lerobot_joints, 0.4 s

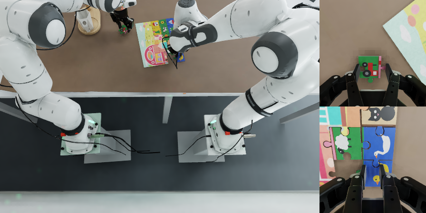R joints 31 -2 2 -143 -1 140 24, 381 -147 19, -1 -1 -100, 19 -98 1, 24. L joints -23 16 -4 -115 2 131 1, 551 168 31, 0 0 -100, -45 -89 0, 57. Camera -250 -27 913, 33 -1 -94, 0 -100 1
{"right_j1.pos": 31.1, "right_j2.pos": -2.3, "right_j3.pos": 2.2, "right_j4.pos": -142.9, "right_j5.pos": -1.1, "right_j6.pos": 139.7, "right_j7.pos": 23.8, "right_grip.pos": 28, "left_j1.pos": -23.2, "left_j2.pos": 15.7, "left_j3.pos": -4.4, "left_j4.pos": -114.8, "left_j5.pos": 2.2, "left_j6.pos": 131.3, "left_j7.pos": 1.4, "left_grip.pos": 65}

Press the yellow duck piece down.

{"right_j1.pos": 30.8, "right_j2.pos": -2.7, "right_j3.pos": 1.9, "right_j4.pos": -144.7, "right_j5.pos": -1.7, "right_j6.pos": 141.8, "right_j7.pos": 23.8, "right_grip.pos": 27, "left_j1.pos": -23.2, "left_j2.pos": 15.7, "left_j3.pos": -4.4, "left_j4.pos": -114.8, "left_j5.pos": 2.2, "left_j6.pos": 131.3, "left_j7.pos": 1.4, "left_grip.pos": 56}
